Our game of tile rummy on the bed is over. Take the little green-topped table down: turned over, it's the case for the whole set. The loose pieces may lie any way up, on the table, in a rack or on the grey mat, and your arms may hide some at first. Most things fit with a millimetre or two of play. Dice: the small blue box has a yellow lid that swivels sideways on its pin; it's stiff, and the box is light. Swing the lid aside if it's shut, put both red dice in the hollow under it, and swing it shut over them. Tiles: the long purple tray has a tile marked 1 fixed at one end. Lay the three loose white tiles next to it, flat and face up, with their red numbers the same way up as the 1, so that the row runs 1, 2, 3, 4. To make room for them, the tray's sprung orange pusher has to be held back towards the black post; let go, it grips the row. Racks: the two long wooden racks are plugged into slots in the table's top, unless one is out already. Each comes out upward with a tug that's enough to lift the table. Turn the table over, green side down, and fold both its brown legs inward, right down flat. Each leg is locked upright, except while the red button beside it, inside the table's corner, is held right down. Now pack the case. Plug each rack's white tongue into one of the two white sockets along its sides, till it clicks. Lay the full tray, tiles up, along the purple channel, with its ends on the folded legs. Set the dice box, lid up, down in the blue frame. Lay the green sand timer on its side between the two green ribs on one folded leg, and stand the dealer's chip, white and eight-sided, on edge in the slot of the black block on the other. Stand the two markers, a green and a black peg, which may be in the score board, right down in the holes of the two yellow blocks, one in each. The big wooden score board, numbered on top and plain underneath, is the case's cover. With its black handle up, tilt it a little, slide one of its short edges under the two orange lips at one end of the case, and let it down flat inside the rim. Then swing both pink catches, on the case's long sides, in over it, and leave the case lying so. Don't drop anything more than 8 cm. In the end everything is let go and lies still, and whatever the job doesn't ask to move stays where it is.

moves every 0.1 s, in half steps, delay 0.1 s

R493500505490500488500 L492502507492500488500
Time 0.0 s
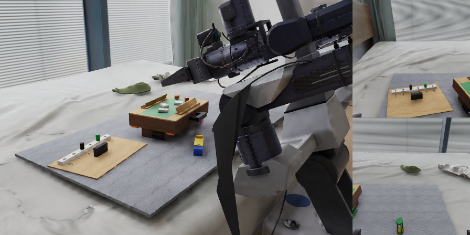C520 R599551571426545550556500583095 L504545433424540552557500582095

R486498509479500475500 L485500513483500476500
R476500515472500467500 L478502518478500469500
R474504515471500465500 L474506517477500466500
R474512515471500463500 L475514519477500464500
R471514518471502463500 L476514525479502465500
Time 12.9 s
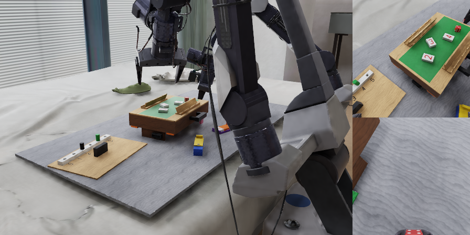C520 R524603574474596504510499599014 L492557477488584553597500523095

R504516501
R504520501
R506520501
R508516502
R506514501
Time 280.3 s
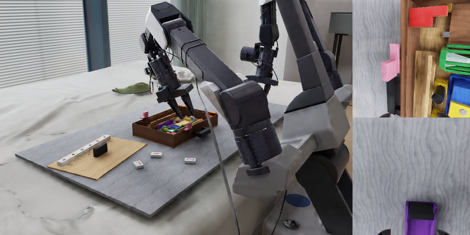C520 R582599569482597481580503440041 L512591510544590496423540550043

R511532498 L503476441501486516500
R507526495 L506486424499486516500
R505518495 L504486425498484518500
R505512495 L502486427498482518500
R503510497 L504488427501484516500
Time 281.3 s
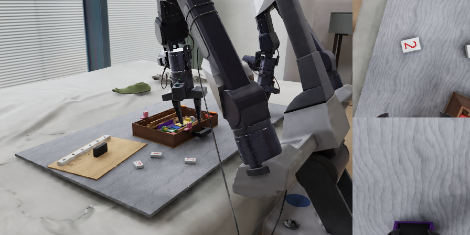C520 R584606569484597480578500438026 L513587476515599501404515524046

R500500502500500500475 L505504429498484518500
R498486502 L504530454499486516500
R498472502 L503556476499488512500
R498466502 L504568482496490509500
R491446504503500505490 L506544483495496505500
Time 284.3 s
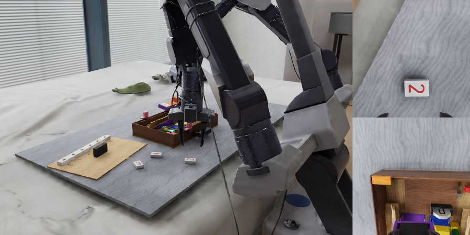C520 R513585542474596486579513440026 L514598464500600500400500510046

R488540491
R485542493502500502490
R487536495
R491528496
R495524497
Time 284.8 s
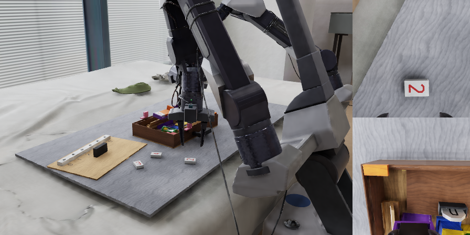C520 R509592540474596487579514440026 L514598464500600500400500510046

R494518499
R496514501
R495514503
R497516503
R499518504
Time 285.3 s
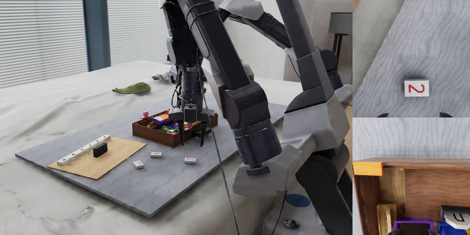C520 R508596539473595487579514440026 L514598464500600500400500510046

R502514502
R502508502
R500504502
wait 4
R500506502
R498510500
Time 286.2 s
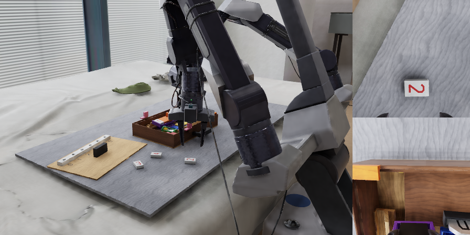C520 R508598540473596487579514440026 L514598464500600500400500510046

R500516500
R502518500
R504512499
R507506495
R507502495
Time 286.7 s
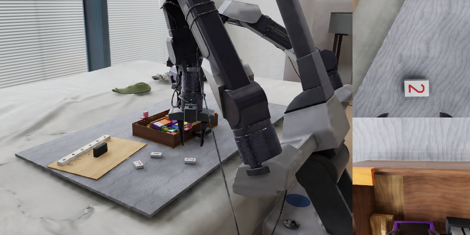C520 R508601540473596487579514440026 L514598464500600500400500510046

R507502495
R503502497496498491490
R502504498489498483490
R498508500487500483490
R497518503491500486490
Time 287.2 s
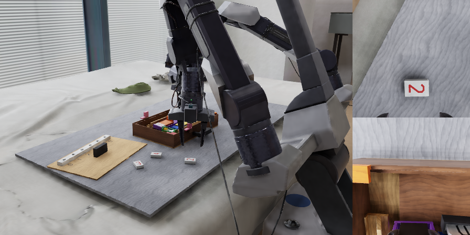C520 R509601539480596482581506441026 L514598464500600500400500510046

R497518505496502491490
R499518506
R499516504
R499516504
R502508500
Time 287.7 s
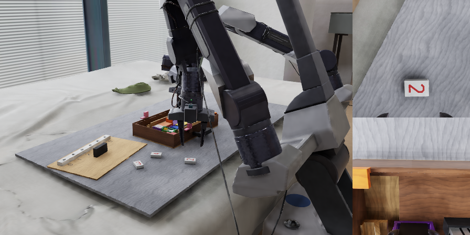C520 R508602539485596479581500441026 L514598464500600500400500510046

R502504500
R502504500
R500504500
hold
R502504500
R502504500
R500504500
hold
R500504500
R502504500
R500502500
R500498500
R500498500500500500514
R500498500500500500508
R500498500500500500506
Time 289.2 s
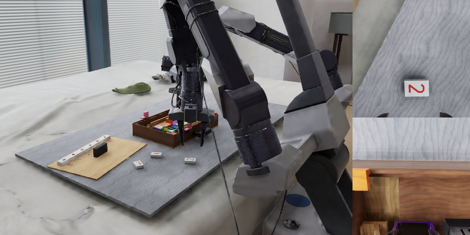C520 R508603539485597479580500441030 L514598464500600500400500510046

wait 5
R502488502
R503478505
R507460508
R508440512
R504442511512488503540
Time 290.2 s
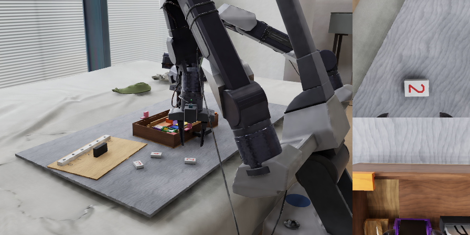C520 R509599541486597479581499441034 L514598464500600500400500510046

R498450508521478505540
R496464491523472505540
R499474484523472505525
R502482482523472505512
R504488482523472505500
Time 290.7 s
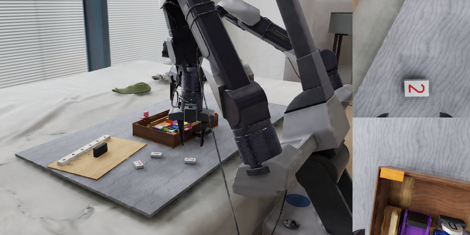C520 R509590542485599495590512458089 L514598464500600500400500510046

R504492480524472503500
R507494479524472503500
R505496477524470503500
R507500477524470503500
R505498477524472503500
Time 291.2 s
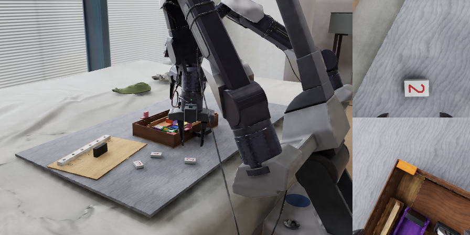C520 R510589539481597514597521485090 L514598464500600500400500510046

R507498477524472503500
R505498477524472503500
R507498479524472503500
R507498479524472503500
R509498479524472503500
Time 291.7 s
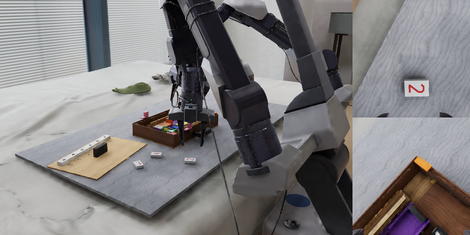C520 R510589535472591530596524514090 L514598464500600500400500510046

R507496479523472505500 L499526487
R507496479523472505500 L495552474
R507496479524472503500 L498554471
R507498479524472503500 L502544480495498497500
R507498479524472503500 L503528495
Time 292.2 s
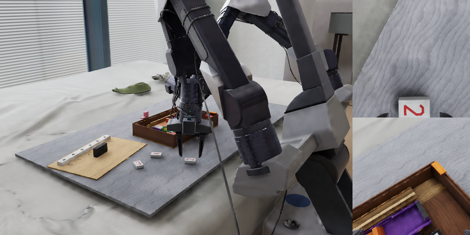C520 R511588531461582541588521542090 L513605461499600500400499509046

R508500481524472503500 L502518498
R506500481523474505500 L502508498498502498460
R506502483523474505500 L502504498500502500460
R508508483524472503500 L500502500500500500468
R509512486526472504500 L502500498500500498472
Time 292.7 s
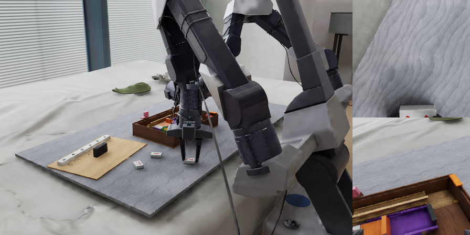C520 R511588528446570547574512566090 L513608460499600500400499509029

R509526488526474504500 L502480500500500500472
R510538490524474501500 L500460500500500500472
R494542507515484499500 L498438510502506500490
R479540522504496499500 L493426521504510501490
R468530532 L493426523506510501490
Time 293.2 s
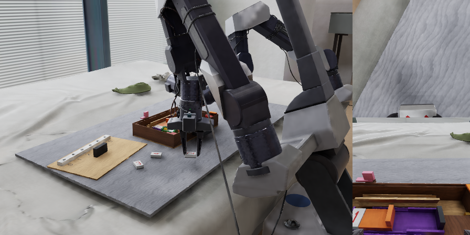C520 R510593526435560547559500581090 L513601459501600497401501511029

R469524528 L486450544506514501490
R475524521 L480470565504518501490
R480524518 L478484573502516500490
R487522514 L481494570500516500490
R492520508 L480500571500518500490
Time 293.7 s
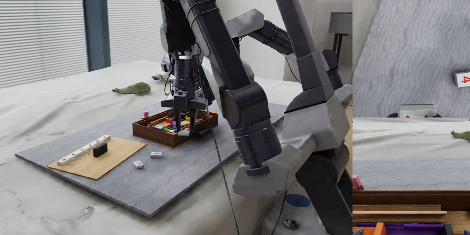C520 R503598532435560548560501580090 L509591471500600500403500523029

R494520507 L481504570500516500490
R497514505500500498489 L481504570498516500490
R499508504500500498489 L481504570498518498490
R500504500500500498493 L480504571500516498490
L481504570500516500490
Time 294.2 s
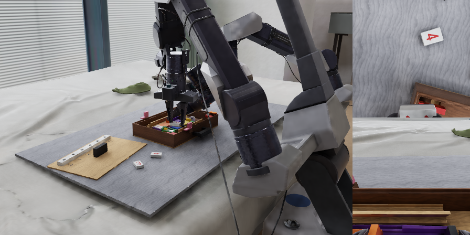C520 R502600533436560548560500580081 L503591488499600500407499536029

L480504571498516500490
L483504570498516498490
R503502503500500500485 L483506570500516500490
R507502508500500500485 L483508570500518500490
R508502510500500500491 L485508570498518498490
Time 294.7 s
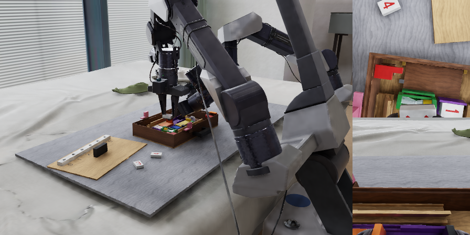C520 R502600533436560548560500580070 L496590505499600500413499549029

R508502512500500500485 L486522563498516498490
R510502512500500498486 L491536551500514500490
R510502512500500498492 L496540538498512500490
R507500508 L499530524497510497490
R510502512500500498486 L501528515
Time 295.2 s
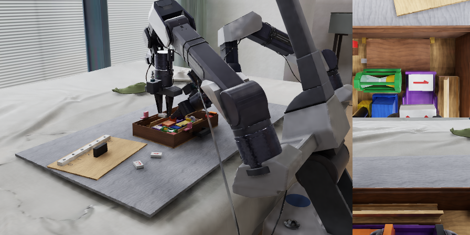C520 R503600535436560548560501580054 L493595518499600500419499559029

R511502515500500498486 L501530504
R510502512500500498492 L500522500
R510500512502500498485 L500510500
R511502515502500498486 L502504498
R510502512500500498491
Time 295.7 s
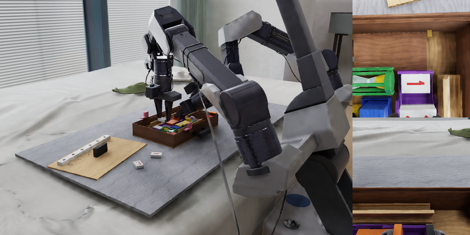C520 R505600537436560548561501580033 L492599519500600499420500560029

R510502512500500498485
R513502515500500498486
R510502512500500500491
R507502508500500498483
R503502505500500498484
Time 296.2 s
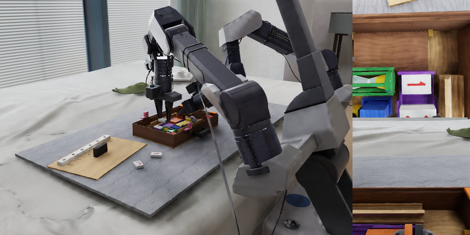C520 R506600539436560548560501580016 L493599519500600499420500560029

R503502505500500498486
R503502505500500498486
R503502505500500498486
R503502505
R503502505
R502498502
R502492502
R500494500
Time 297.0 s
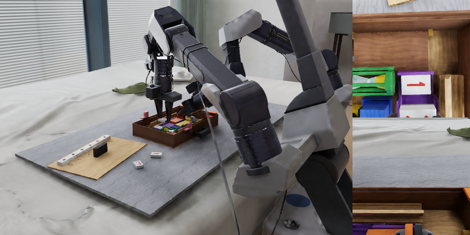C520 R506600539436560548560501580016 L493599519500600499420500560029

R500494498
R498496498
R498496498
R498496498
R498496498
R498496498
R500496498
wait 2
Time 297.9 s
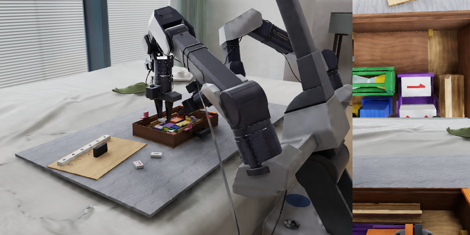C520 R507600539437561548560500580016 L493599519500600499420501560029

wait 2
L502502502
L502504502
L502508500
L502510500
L500512500
L500516500
L500518498
L498520498
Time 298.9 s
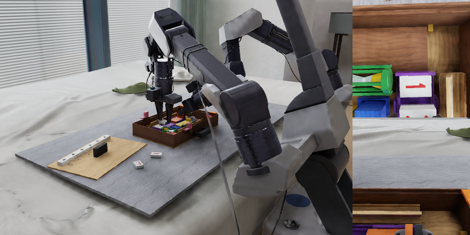C520 R507600539437561548560500580016 L493602519500600500420500560029

L499514496
L501510496
L503506497
L497502497
L490502498
